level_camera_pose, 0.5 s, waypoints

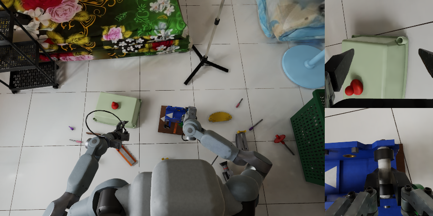R 168 1333 406, 5 87 50, 99 2 -12, 17. L -215 1328 321, 37 77 52, -10 59 -80, 85. Camera 1515, 0 95 32, 100 0 0
R542833351505587550599502488017 L446832330537577552490559420085

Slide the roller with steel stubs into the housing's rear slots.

R542835351504587549599502488003
